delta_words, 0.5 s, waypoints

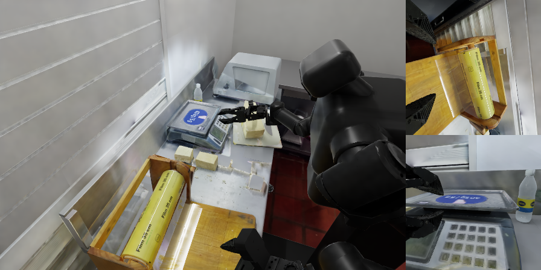R 108 746 1156, -92 31 24, 30 95 -7, 34. L 19 629 267, -68 59 44, 56 2 83, 95. Camera 888, 1 61 79, 100 -1 0

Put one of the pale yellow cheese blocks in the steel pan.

R right 21 up 15 near 105 tipaway 27 ccw 18 tipright 13 open 1
